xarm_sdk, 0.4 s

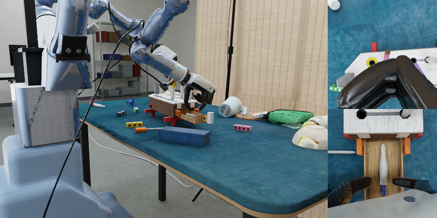R 415 -178 79, 5 37 -93, 99 -14 0, 33, tips -7 94 118, -23 118 144, -25 79 89, -39 79 74, -58 82 68. L 476 75 174, 23 4 -97, -20 -98 -9, 20, tips 2 98 118, 24 115 143, 24 77 86, 39 75 74, 56 75 66. Camera -234 -966 266, 54 82 -18, 84 -55 0
right.set_servo_cartesian([414.6, -177.7, 78.7, -179.9, -21.7, 81.9])
right.set_gripper_position(272)
right.move_thumb(-6.9, 94.0, 118.3)
right.move_index(-22.6, 118.4, 144.2)
right.move_middle(-24.7, 79.0, 88.6)
right.move_ring(-39.0, 79.1, 73.7)
right.move_little(-57.6, 82.2, 68.1)
left.set_servo_cartesian([475.6, 74.5, 174.4, -174.8, -12.3, -12.8])
left.set_gripper_position(165)
left.move_thumb(2.4, 97.7, 117.9)
left.move_index(23.7, 114.5, 142.7)
left.move_middle(24.2, 77.4, 86.4)
left.move_ring(39.5, 74.9, 74.3)
left.move_little(56.2, 75.2, 65.8)

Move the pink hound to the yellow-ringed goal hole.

right.set_servo_cartesian([414.5, -177.7, 78.8, -179.9, -21.8, 82.0])
right.set_gripper_position(250)
right.move_thumb(-6.9, 94.0, 118.4)
right.move_index(-22.6, 118.5, 144.2)
left.set_servo_cartesian([476.4, 75.1, 209.9, -175.1, -12.6, -12.7])
left.set_gripper_position(0)
left.move_index(23.7, 114.3, 142.6)
